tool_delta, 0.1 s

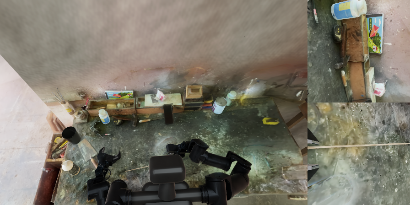R 99 1285 415, -50 86 -7, -13 1 99, 33. L -310 1207 456, 22 28 93, 97 1 -23, 107. Camera 1336, -2 82 57, 100 2 0

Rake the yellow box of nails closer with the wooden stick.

R508487508505496491498
